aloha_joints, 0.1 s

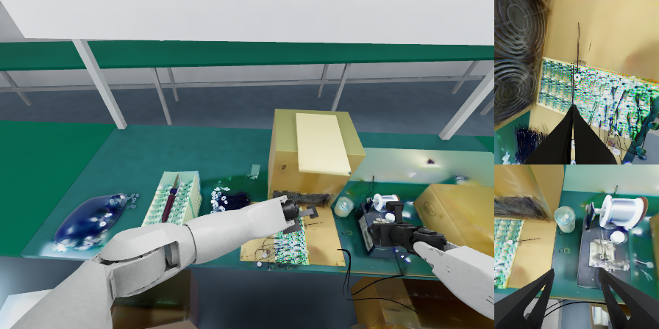R joints 5 -60 23 103 -72 -31 -25, 527 -403 151, 62 2 -79, 3 -100 0, 71. L joints 50 16 -86 -70 21 48 17, 595 -107 74, 31 -22 -92, -94 -21 -26, 1. Torso joints -135. Base. Camera 157 59 871, 69 0 -73, 1 -100 0
[0.874, 0.281, -1.509, -1.230, 0.361, 0.846, 0.305, 0.01, 0.081, -1.044, 0.410, 1.793, -1.260, -0.541, -0.430, 0.79, -0.135, 0.000, 0.000, 0.000]

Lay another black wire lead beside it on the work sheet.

[0.860, 0.189, -1.528, -1.187, 0.332, 0.861, 0.253, 0.00, 0.081, -1.044, 0.410, 1.793, -1.260, -0.541, -0.430, 0.80, -0.135, 0.000, 0.000, 0.000]
